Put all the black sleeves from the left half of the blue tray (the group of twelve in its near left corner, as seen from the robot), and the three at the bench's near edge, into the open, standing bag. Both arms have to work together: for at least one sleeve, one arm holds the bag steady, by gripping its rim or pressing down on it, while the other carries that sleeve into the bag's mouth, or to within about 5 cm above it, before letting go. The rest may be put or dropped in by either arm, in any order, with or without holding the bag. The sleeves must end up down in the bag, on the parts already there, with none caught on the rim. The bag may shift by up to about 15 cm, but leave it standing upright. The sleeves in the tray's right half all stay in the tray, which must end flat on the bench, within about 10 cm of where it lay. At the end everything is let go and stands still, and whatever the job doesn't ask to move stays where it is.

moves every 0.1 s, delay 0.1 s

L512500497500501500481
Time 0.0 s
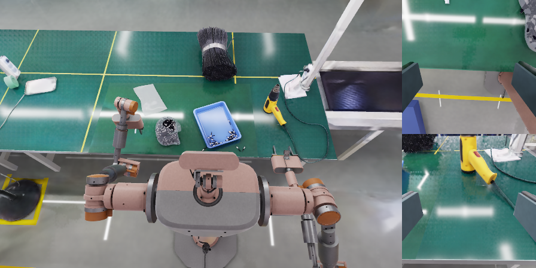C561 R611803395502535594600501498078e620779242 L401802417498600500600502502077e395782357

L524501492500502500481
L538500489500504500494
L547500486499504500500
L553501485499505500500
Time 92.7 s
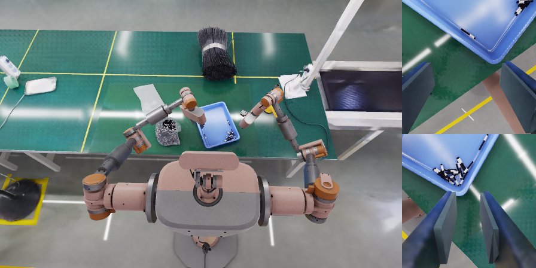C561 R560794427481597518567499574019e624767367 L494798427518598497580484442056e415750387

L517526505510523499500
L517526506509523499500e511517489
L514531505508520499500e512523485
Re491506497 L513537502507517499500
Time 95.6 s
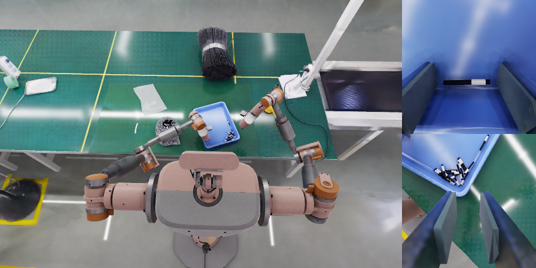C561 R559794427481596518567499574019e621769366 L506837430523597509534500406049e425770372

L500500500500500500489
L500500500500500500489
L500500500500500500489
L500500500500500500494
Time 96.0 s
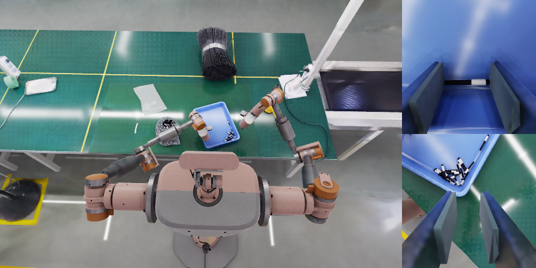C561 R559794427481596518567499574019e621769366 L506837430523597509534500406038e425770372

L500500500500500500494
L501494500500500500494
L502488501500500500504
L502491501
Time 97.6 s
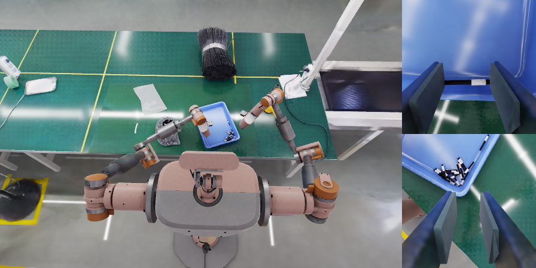C561 R559794427481596518567499574019e621769366 L507824430523597509534500406038e425766376

hold
L494490500
L487481499
L480470500
L474462500
L472458500
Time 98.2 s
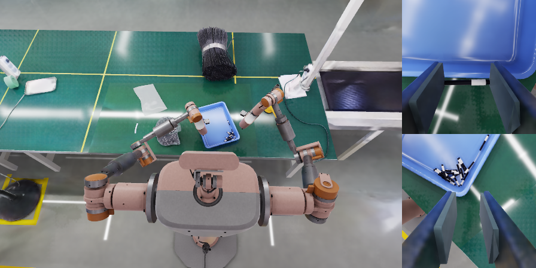C561 R559794427481596518567499574019e621769366 L503817429523597508534500406038e421765377

L472458500
L471458500501499500500
L470458500
L463467500e470486508
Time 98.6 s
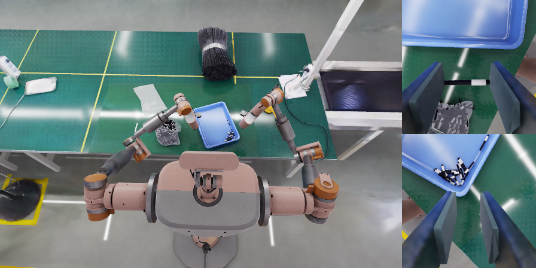C561 R559794427481596518567499574019e621769366 L489797429523597509535500406038e411761380

L457475499e464490504
L452489499
L451500499
L459506499
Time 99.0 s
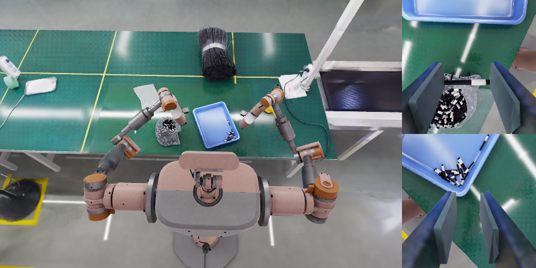C561 R559794427481596518567499574019e621769366 L474789429523597509535501406038e399758382

L469507499
L484504499
L495501500
hold
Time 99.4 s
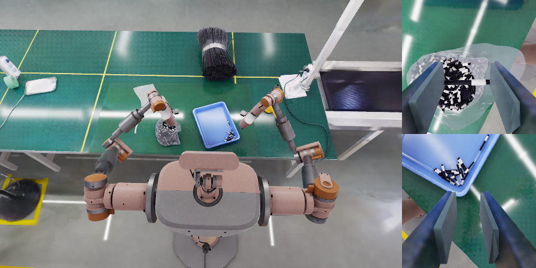C561 R559794427481596518567499574019e621770366 L460791429522597509535501406038e389760378

hold
L499500500
L497500501
L496500501
L495501501
L496501501
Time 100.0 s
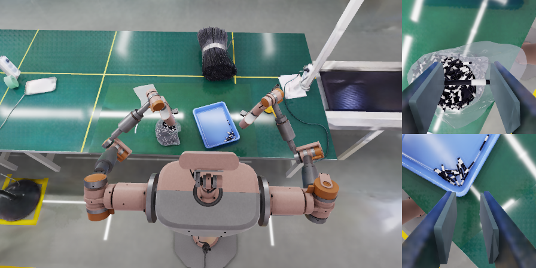C561 R559794427481596518567499574019e621770366 L460791430523597509535501406038e388760378

L497500501
L497500501
L497501501
L497501500
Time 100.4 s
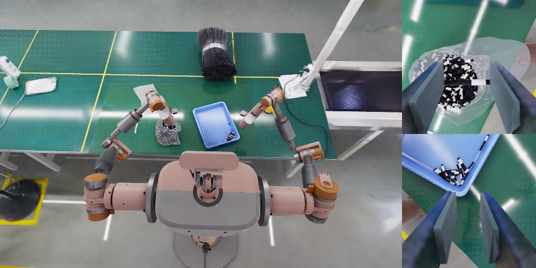C561 R559794427481596518567499574019e621770366 L458791430523597509535501406038e387760378

L497500500
L497500501
L497500501
L497500501
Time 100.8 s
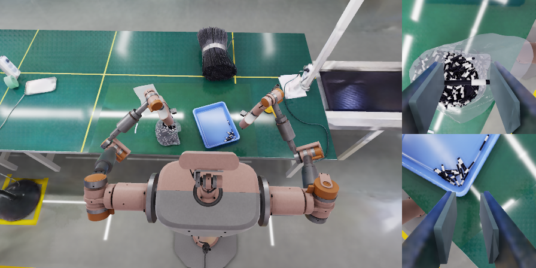C561 R559794427481596518567499574019e621770366 L457791430523597509535501406038e386760378

L497500500
L497501500
L497501501
L498500501
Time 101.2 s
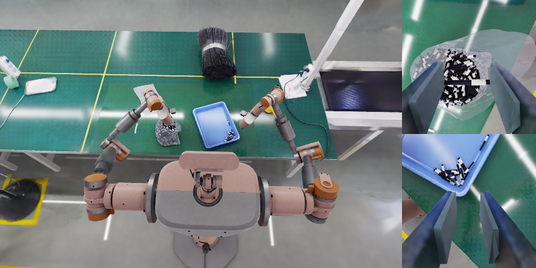C561 R559794427481596518567499574019e621770366 L456791430523597509535501406038e386760377

L498500500
L499500500500500501514
L500500500500500501514
L500500500500500500505
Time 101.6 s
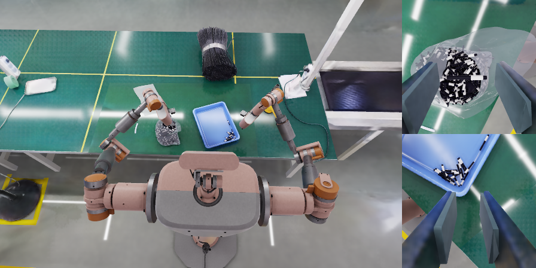C561 R559794427481596518567499574019e621770366 L456791430523597509535501406049e385760377

hold
hold
hold
hold
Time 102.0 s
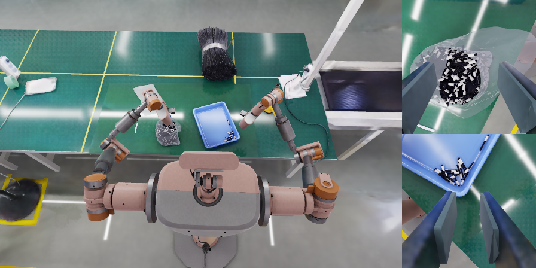C561 R559794427481596518567499574019e621770366 L456791430523597509535501406052e385760377

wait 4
L496495500
L493490500
L492489501
L492489501
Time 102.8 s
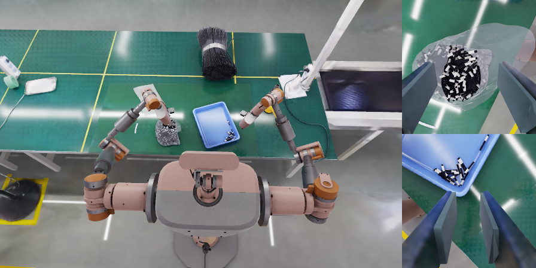C561 R559794427481596518567499574019e621770366 L454790430522597509535500406052e385759378

L490491500
L488492499
L487492499
L488492500
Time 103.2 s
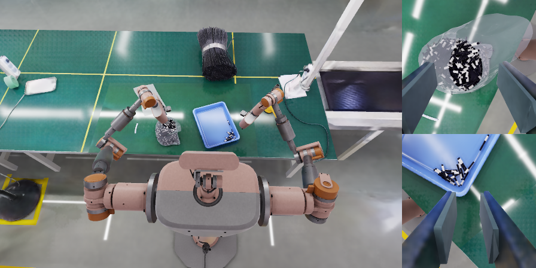C561 R559794427481596518567499574019e621770366 L450786430522597509535500406052e382757378

L488493499
L487493499
L489494500
L489495499
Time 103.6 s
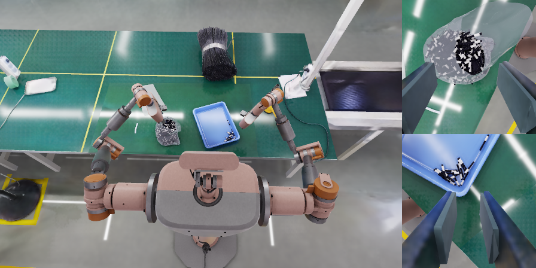C561 R559794427481596518567499574019e621770366 L445783430522597509535500406052e378756377

L487497498
L486498499
L488498499
L489498499
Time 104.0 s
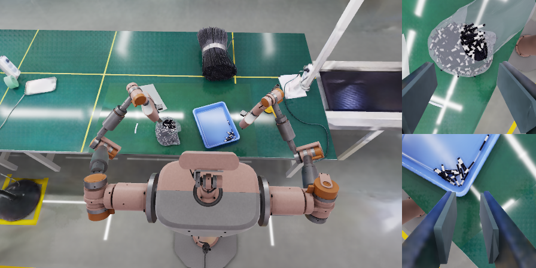C561 R559794427481596518567499574019e621770366 L440781430522597509535501406052e375755376

L490498499
L491498499
L492499499
L493499499
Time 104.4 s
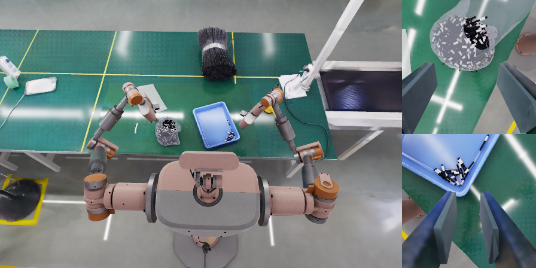C561 R559794427481596518567499574019e621770366 L436780430522597509535501406052e372755375

L494499499
L494499499
L494499499
L495499500
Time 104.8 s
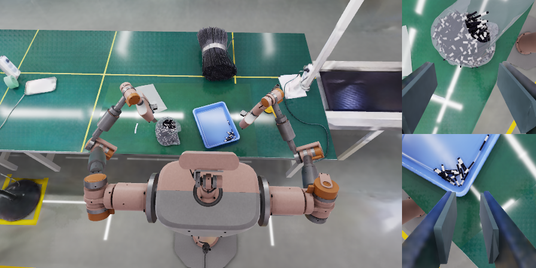C561 R559794427481596518567499574019e621770366 L433780429522597509535501406052e370755375

L496500499
L496500499
L496500499
L497499500
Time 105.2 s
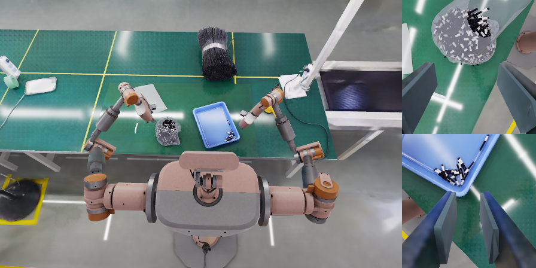C561 R559794427481596518567499574019e621770366 L431779429522597509535501406052e369754374

L497499500
L497500500
L497500499
L497499499
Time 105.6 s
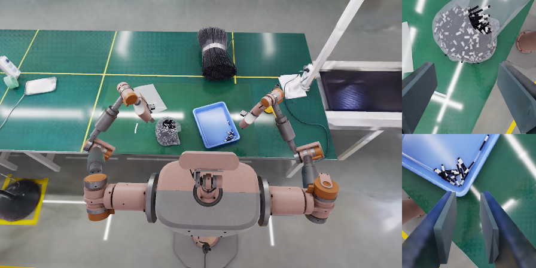C561 R559794427481596518567499574019e621770366 L430779429522597509535501406052e368754374

L497500500
L498500500
L498500500
L498499499
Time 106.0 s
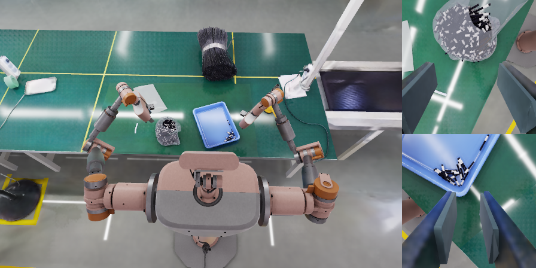C561 R559794427481596518567499574019e621770366 L429779429522597509535501406052e367754373

L497499499
L497500500
L497500500
hold
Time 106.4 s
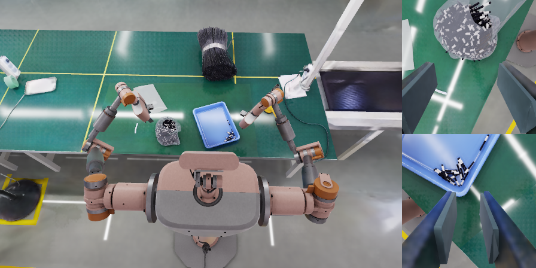C561 R559794427481596518567499574019e621770366 L428779429522597509535501406052e367754373

hold
hold
hold
hold
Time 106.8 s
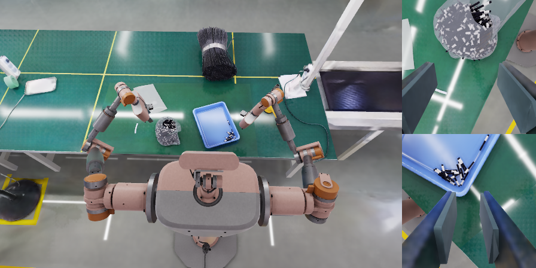C561 R559794427481596518567499574019e621770366 L428779429522597509535501406052e367754373

hold
hold
hold
hold
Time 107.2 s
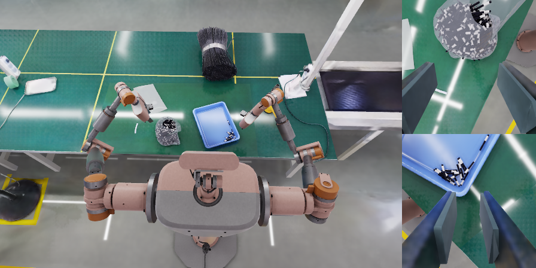C561 R559794427481596518567499574019e621770366 L428779429522597509535501406052e367754373

hold
hold
hold
hold
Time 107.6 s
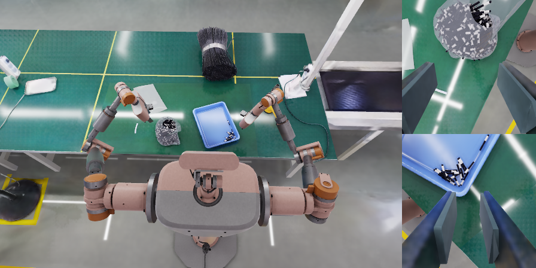C561 R559794427481596518567499574019e621770366 L428779429522597509535501406052e367754373

done
